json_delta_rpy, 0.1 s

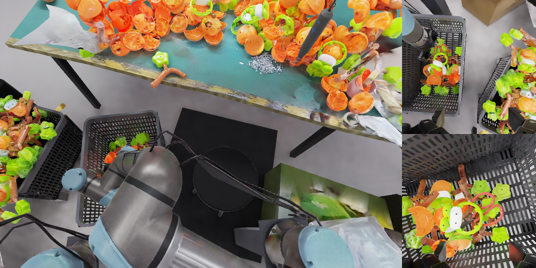R 316 382 458, 19 0 -98, -96 23 -19, 86. L 410 612 898, 6 -3 -100, -13 99 -4, 87. Camera 82 -12 1490, 39 -6 -92, -8 -100 3

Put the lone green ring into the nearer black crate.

{"right": {"position": {"x": 0.4, "y": 0.1, "z": 5.0}, "grip": 1.00}, "left": {"grip": 1.00}}
